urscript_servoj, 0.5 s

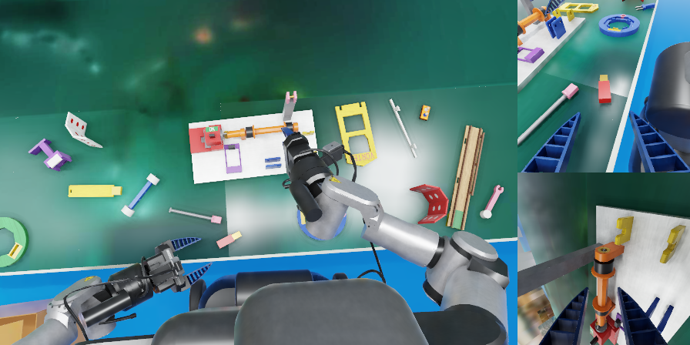R joints -25 -33 55 -104 7 53 66, 422 -57 77, 69 21 -70, -70 -7 -71, 38. L joints 11 64 -53 -93 -8 -32 70, 143 171 37, 33 -80 -50, -93 -38 0, 63. Camera 184 21 1071, 15 -1 -99, -6 -100 0
servoj([-0.4296, -0.5831, 0.9636, -1.8082, 0.1215, 0.9183, 1.1449]) # right
rq_move(160) # right
servoj([0.1880, 1.1243, -0.9195, -1.6151, -0.1467, -0.5592, 1.2183]) # left
rq_move(97) # left

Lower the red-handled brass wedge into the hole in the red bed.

rq_move(159) # right
servoj([0.1724, 1.0352, -0.9166, -1.5195, -0.1448, -0.6229, 1.2402]) # left
rq_move(124) # left
